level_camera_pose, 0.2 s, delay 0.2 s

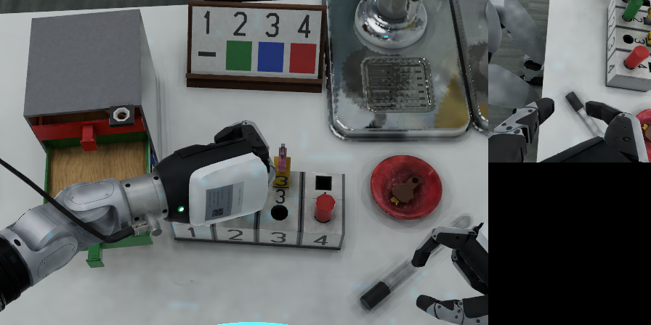R 186 713 234, -69 72 4, -4 -9 99, 33, tips 11 108 170, 8 162 177, -1 112 105, -22 117 102, -41 128 102. L -30 692 395, 5 66 75, 100 0 -7, 37, tips 14 107 164, 20 166 177, 17 111 102, 38 117 97, 57 126 94. Camera 843, -2 88 48, 100 3 0
R546678308431572504496491599033t500500500i500500500m500500500r500500500l500500500 L493673349505566575600500493037t500500500i500500500m500500500r500500500l500500500

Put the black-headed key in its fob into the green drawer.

R546678308431572504496491599037t500501500i500499500 L493677351505566575600500494034
